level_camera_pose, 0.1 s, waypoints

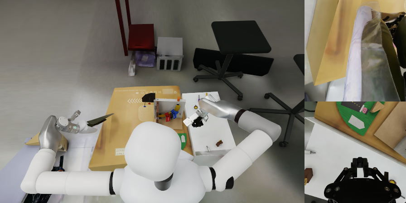R 263 1114 574, -18 98 -5, -54 -6 84, 11. L -406 1137 527, 47 86 21, 83 -51 23, 70. Camera 1250, -1 83 56, 100 1 0
R566778393482598495446494584011 L398784382547586521583449523070

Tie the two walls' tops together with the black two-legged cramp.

R555774397462592490460493591000
